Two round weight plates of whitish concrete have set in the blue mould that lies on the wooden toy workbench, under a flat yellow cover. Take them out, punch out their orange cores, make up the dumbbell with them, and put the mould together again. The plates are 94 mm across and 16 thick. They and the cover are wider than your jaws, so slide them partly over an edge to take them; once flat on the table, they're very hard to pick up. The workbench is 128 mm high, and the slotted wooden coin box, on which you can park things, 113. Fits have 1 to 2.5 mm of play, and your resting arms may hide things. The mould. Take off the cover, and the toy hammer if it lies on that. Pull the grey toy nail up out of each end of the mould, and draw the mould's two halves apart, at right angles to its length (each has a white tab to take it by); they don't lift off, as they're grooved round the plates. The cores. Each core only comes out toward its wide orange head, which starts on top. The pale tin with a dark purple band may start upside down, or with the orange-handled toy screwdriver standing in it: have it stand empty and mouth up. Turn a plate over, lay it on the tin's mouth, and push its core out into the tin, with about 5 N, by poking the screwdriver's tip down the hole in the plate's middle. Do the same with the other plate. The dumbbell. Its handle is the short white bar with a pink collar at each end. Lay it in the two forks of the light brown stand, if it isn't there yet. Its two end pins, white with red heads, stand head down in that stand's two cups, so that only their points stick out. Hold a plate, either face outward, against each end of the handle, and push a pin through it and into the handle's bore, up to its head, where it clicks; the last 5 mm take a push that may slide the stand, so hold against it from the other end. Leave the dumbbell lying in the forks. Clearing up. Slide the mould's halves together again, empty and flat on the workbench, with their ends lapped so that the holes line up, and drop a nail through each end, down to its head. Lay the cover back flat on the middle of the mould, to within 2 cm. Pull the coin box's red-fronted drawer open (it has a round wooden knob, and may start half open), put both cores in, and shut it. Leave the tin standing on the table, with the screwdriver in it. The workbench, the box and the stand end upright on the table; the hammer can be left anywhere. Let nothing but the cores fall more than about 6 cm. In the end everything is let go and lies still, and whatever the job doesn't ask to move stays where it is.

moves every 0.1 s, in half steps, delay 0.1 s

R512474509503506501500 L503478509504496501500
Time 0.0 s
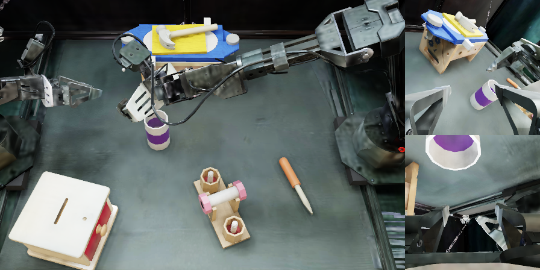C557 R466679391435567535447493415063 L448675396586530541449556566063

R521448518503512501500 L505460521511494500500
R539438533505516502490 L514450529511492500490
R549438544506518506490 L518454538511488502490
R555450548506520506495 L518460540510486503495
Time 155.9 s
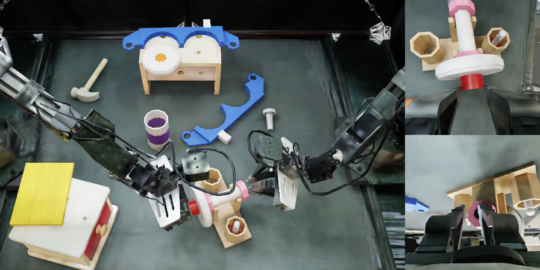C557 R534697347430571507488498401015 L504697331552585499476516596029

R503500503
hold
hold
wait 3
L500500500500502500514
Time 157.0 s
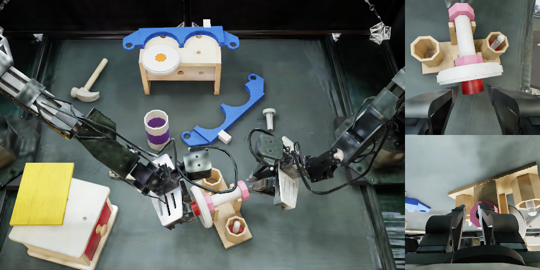C557 R534697347430571508487498401015 L505696332553585499475516596041

L494506496
R518488515508498499500 L495504498
R534474530515498499500 L495504498
R534462543522498501525 L497504499
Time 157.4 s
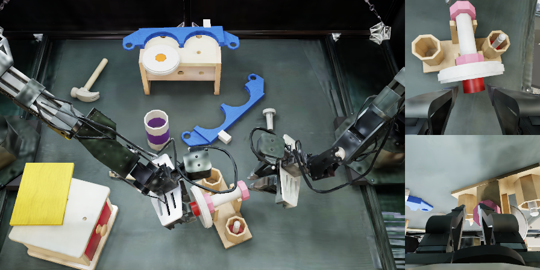C557 R537695350430571511488503401015 L505697332553585499475516596041

R531460551527498499525 L497504499
R521460560531498498514 L497504499
R515460567532498500500 L497504499
R509460569532498500500
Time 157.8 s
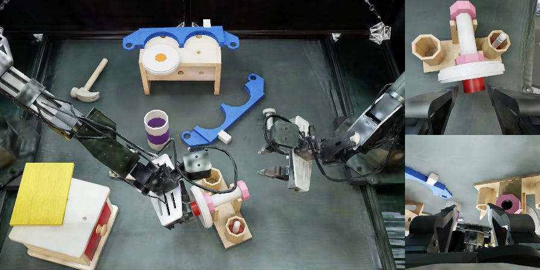C557 R541687360430568521491522403039 L505697332552585499475516596041

R505460575534498499500
R502460573534498499500 L498504501
R501460574534500501500 L498504501
R498460573534500501500
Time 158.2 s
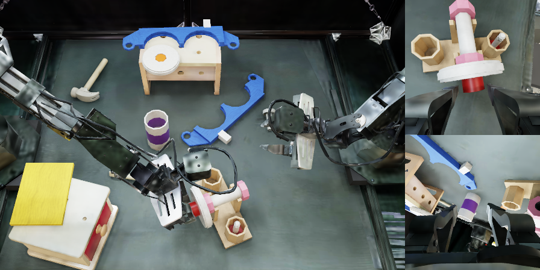C557 R542679373429562534493542410039 L505697332552585499475516596041

R495460572536498500500
R488464574535498498500
R481464572536496500500
R470474572535496498500
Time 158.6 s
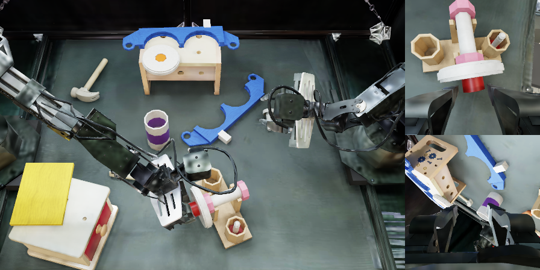C557 R541672386429553546495561421039 L505697332552585499475516596041

R462480568534496499500
R450488562535496498500
R441494555536496500500
R427500547534496501500 L473492488501504502500
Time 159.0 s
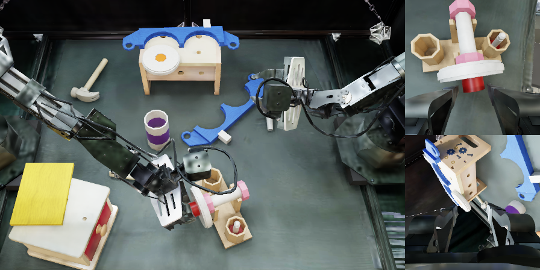C557 R534670398428543555497577437039 L505697332552585499475516596041

R421506540534494501500 L445486481503506508500
R417510535537494502500 L434480498503516516500
R417514529537496502500 L435480521504522524500
R416514525535496503500 L448490552504520528500
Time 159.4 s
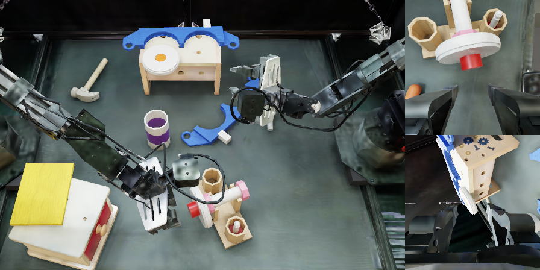C557 R522673405427530561500589455039 L494697330543590497485510598041

R416516525535496503500 L457498570504518530500
R414516528535496503500 L463504576505518532500
R417516529535496505500 L466504573505518532500
R418514531534496505500 L469506570504520530500
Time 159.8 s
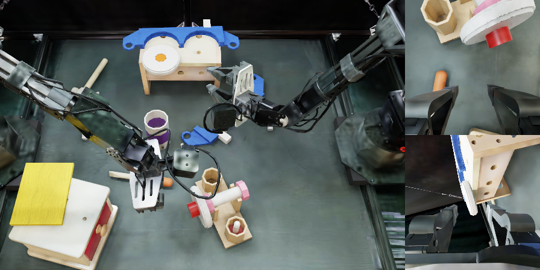C557 R508677409425517564502597476039 L486699343522597497499503600041

R422510532531496504500 L478510563504520528500
R447504523521498505500 L488508544502510518500
R455500522517498505500 L495518529503508516500
R457496522517498505500 L499524522503510514500
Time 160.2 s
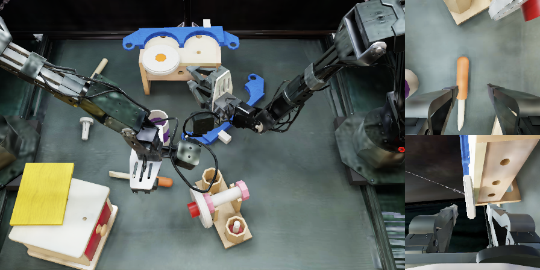C557 R498680413424507565502600492039 L481702352508600499509501600041

R459496523514500504500 L499528522503510514500
R467494520510500505500 L502520518501506510500
R474492516506500504500 L507516513
R477490514 L508514506
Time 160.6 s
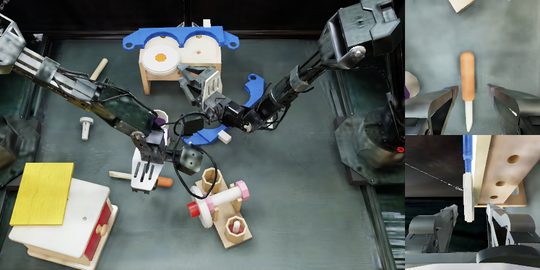C557 R493680416423503564502600499039 L480707354500600500516500599041

R482490515 L511512502
R481490513 L510512503
R481490513 L508514504
R483490512 L505514502
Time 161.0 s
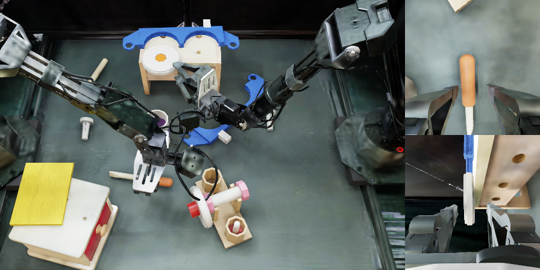C557 R491680418423502564502600499039 L481710354500600500516500599041

R484490514 L503514503
R488490508 L501508504
R492490507 L501504504
R493490505 L499504504
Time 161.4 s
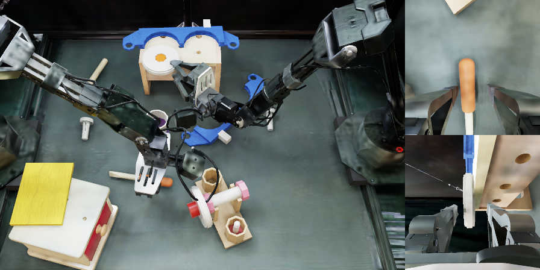C557 R490680419424502564502600499039 L481711354501600500516500599041

R493492505 L499502504
R495492504 L499500504
R495490504 L499500504
R495490504 L499500504
R496494501
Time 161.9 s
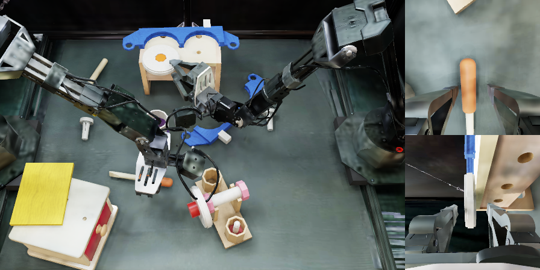C557 R489680419424501564501600499039 L481711354501600500515500599041

R499496503
hold
hold
hold
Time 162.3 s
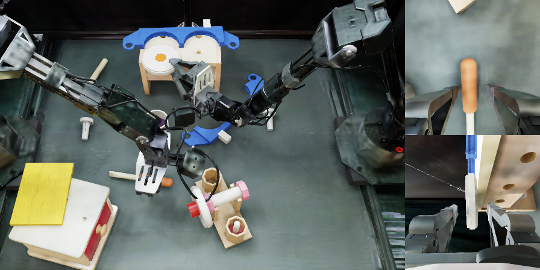C557 R489679419424501565501600499039 L481711354501600500515500599041

hold
R499500498500500500460
R500500500500500500460
R499500498500500500475
R500500500500500500485
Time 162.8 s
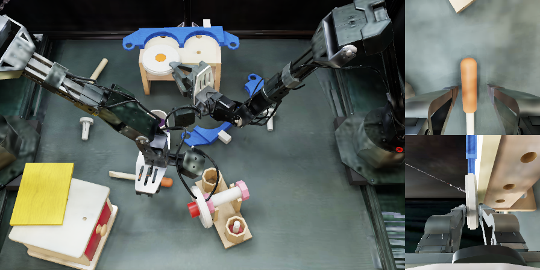C557 R489679419424501565501600499016 L481711355500600500515500599041

R499500498500500500485
R499498498498500501485
R499466498
R499434498
R498408482501486502490
R500394464501472504490
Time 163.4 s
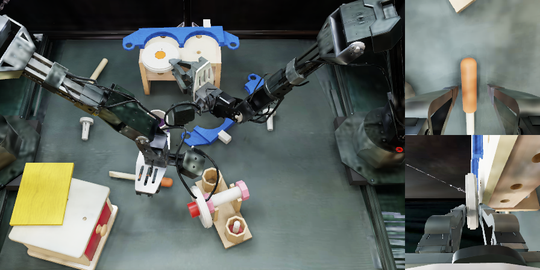C557 R488673418422503563502600497016 L481711355500600500515500599041

R501428472538476476490
R504462488576486450490
R506488500596494437490
R506490504600496435490
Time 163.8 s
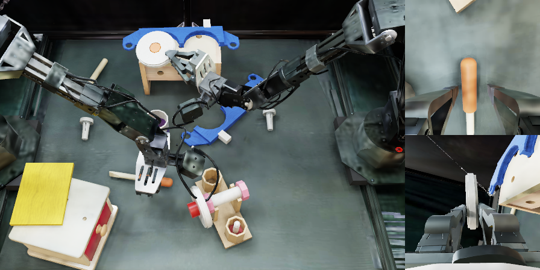C557 R488665414416502555526590535016 L481711355500600500515500599041

R506490504600498435490
R506490504602498435490
R505492502602498435490
R505492502602498435490
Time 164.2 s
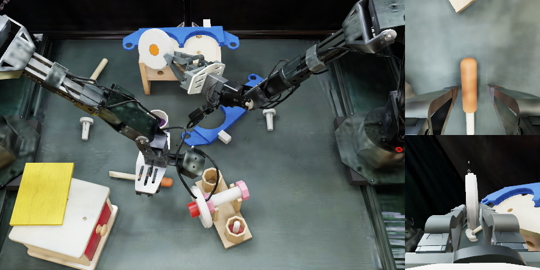C557 R488664414417502555552534578016 L481711355500600500515500599041

R506494504602496435490
R506494504602496435490
R506494504604496434490
R505492502604496434490
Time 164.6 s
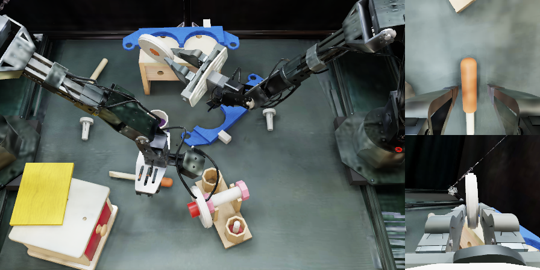C557 R488664415417502555549458576016 L481711355500600500515500599041

R503492501604496434490
R504490501604496434490
R505490502604496434490
R505488502604496434490
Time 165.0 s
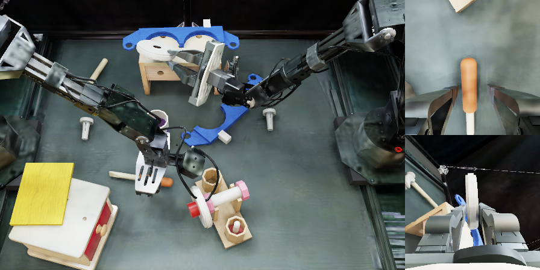C557 R488665414417502555518406530016 L481711355500600500515500599041

R505486471569486461490
R504482439531476485490
R503482425511472496490
R502486410508470499490
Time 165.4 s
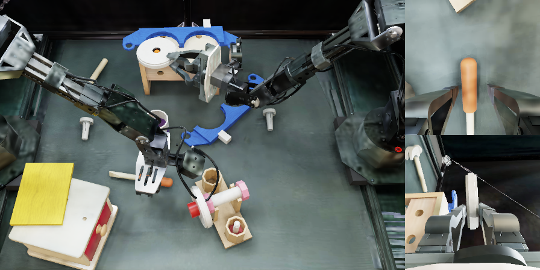C557 R488664408412502548500400504016 L481711355500600500515500599041

R504492408506470500490
R505494411506472500490
R505504418506482500490
R506516420506492500490
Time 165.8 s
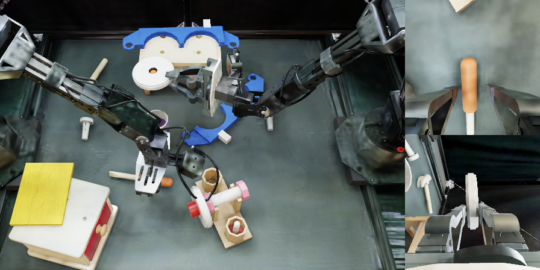C557 R488664394406502534499400504016 L481711355500600500515500599041

R506526421506496500490
R507554447506498498490
R507566476506500498490
R506566498506502498490
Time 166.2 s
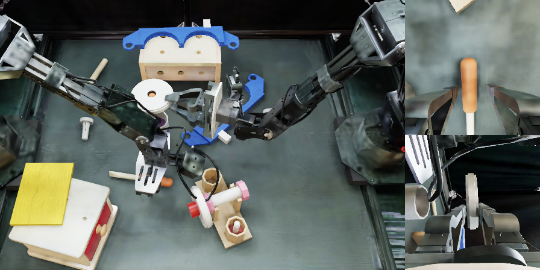C557 R489671383405501532500400504016 L481711355500600500515500599041

R506554500508500497490
R504538499508500497490
R502530495506498498490
R503528497
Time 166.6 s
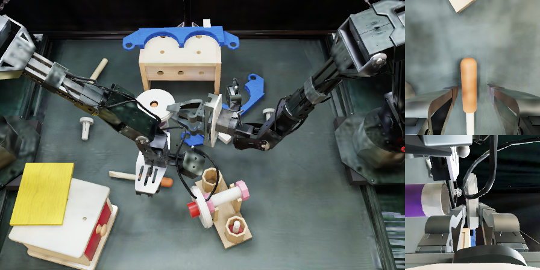C557 R489679384406502534500400504016 L481711355500600500515500599041

R502524495
R501520496506498500490
R501516496506498500490
R501514496
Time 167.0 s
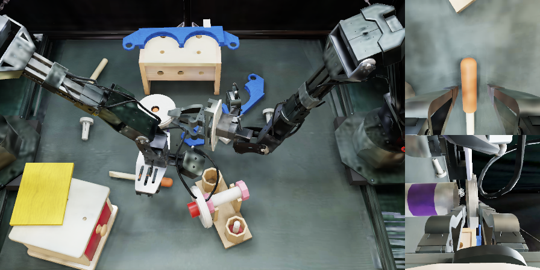C557 R489683384406502533499400503016 L481711355500600500515500599041

R501514496
R499512496
R497504497
R499500496
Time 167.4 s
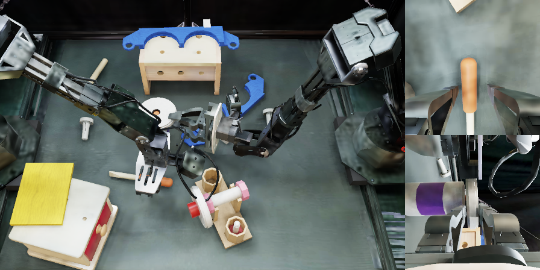C557 R490685384406502533499400503016 L481711355500600500515500599041

R498496494
R498498494
R498496494
hold
R499498496
hold
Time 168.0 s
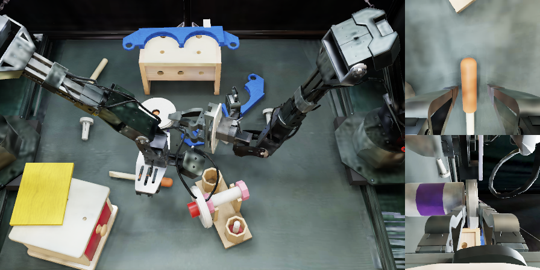C557 R489685384406501533499400502016 L481711355500600500515500599041

hold
hold
hold
R499502498
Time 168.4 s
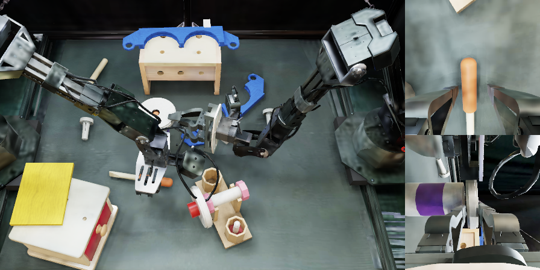C557 R489685384406501533499400501016 L481711355500600500515500599041

hold
R499504498
hold
R499506498
R500508500
R501510502
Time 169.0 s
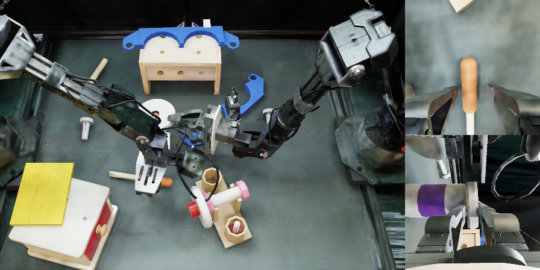C557 R489686383405501533499400501016 L481711355500600500515500599041

R500510500
R502514499
R503516501
R503516501
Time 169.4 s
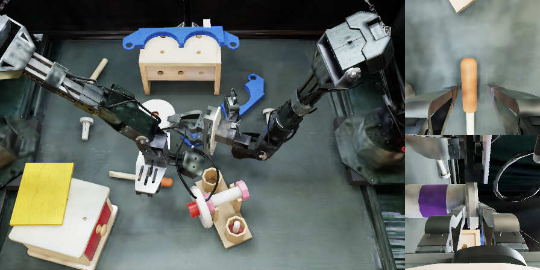C557 R489686383405499533501400500016 L481711355500600500515500599041

R503516501
R503514501
R504514501
R505514502
R505514502
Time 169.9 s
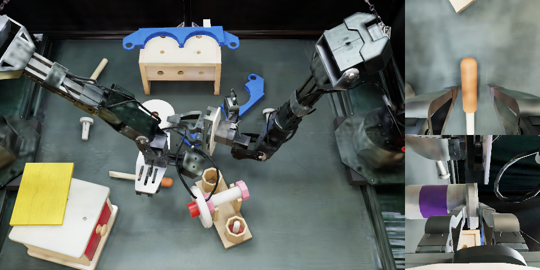C557 R489686383405499533501400501016 L481711355500600500515500599041

R500500500500500500490
hold
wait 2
L501500502500500500466
L500500500500498500466
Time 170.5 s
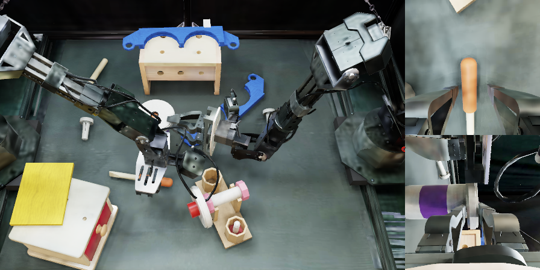C557 R489686383405499533502400501016 L481711355500600500515500599028

L500502500500500500479
L501502502500500500488
L500500500500500500488
L500502500500500500488
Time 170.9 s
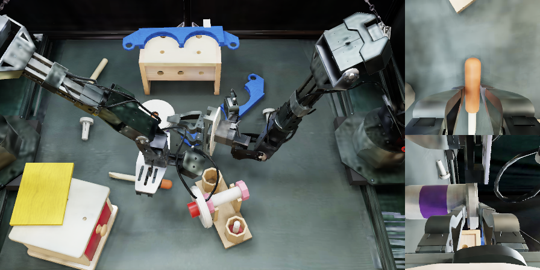C557 R489686383405499533502400501016 L481711355500600500515500599020

L501470502496500495490
L501440502495504491490
L501418508490508478490
L502414512486510467490
L503418516482510462490
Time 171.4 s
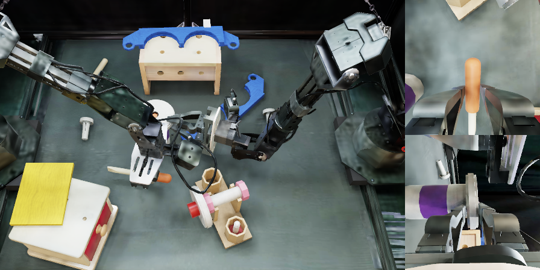C557 R489686383405499533502400501016 L481700355511599494519504598020

L504420518482510460490
L502422518482510462490
L502422518482510462490
L502422518480510460490
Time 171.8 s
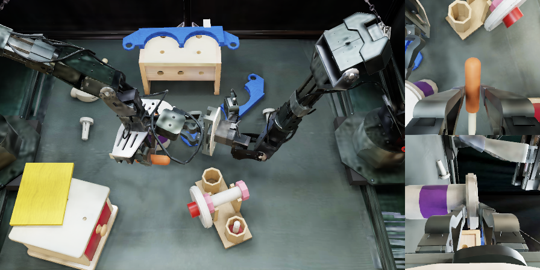C557 R489686383405499533501400501016 L482686358533593482529508595020

L502424518480510460490
L505424520480508462490
L505424520480508462490
L504424518479508463490
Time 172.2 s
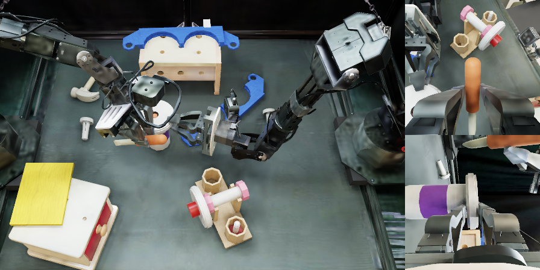C557 R489686383405499533501400501016 L482672362552579469539510591020

L504424518479510463490
L503426520479510463490
L504424518477510464490
L504426522477510464490
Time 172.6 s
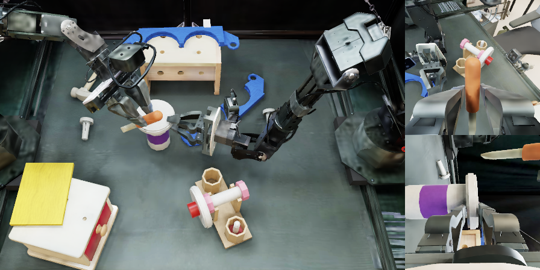C557 R489686383405499533501400501016 L482658365566561456549509587020

L502426525477510464490
L502430531477510464490
L504432537477512464490
L505452551477514464490
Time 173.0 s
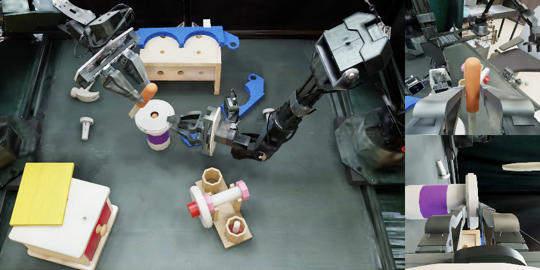C557 R489686383405499533501400501016 L482646370574539445557507582020

L509464562476514462490
L510478547483506474490
L511494543486506477490
L511508538488508477490
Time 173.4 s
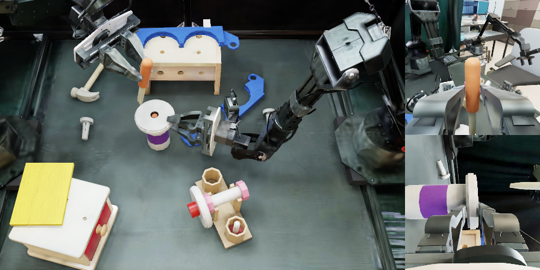C557 R489686383405499533501400501016 L482642378575521438563504578020

L509512544486508477490
L508506535488504483490
L508510523491504486490
L507512514493504487490
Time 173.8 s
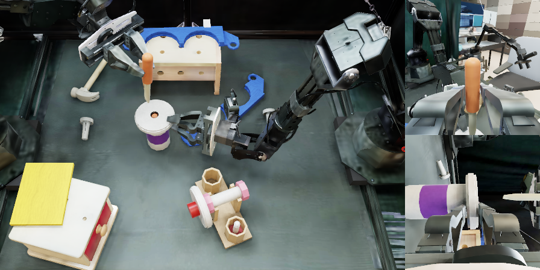C557 R489686383405499533501400501016 L482645383574510434566502575020

L507514513494502489490
L507514513493502492490
L505516509493502492490
L503518508491502493490
